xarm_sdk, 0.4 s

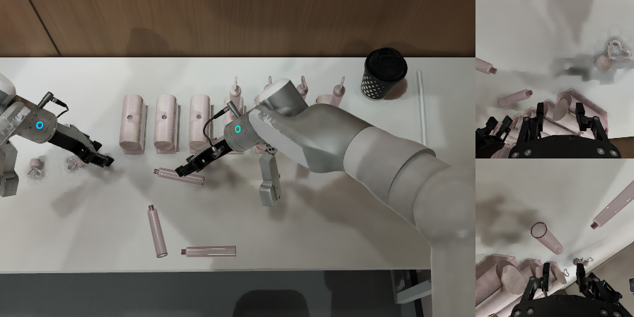R 503 88 70, -6 67 -74, -76 44 47, 34. L 523 263 78, 10 -43 -90, 75 63 -21, 42. Camera 146 3 872, 42 -1 -91, 1 -100 2
right.set_servo_cartesian([503.3, 87.8, 69.8, 147.4, 29.2, -137.4])
right.set_gripper_position(418)
left.set_servo_cartesian([522.7, 263.2, 77.8, -166.6, 22.4, 135.3])
left.set_gripper_position(510)

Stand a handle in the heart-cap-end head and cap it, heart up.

right.set_servo_cartesian([505.8, 104.8, 67.8, 164.7, 26.9, -118.8])
right.set_gripper_position(409)
left.set_servo_cartesian([525.0, 300.7, 66.9, -174.4, 19.1, 118.2])
left.set_gripper_position(524)
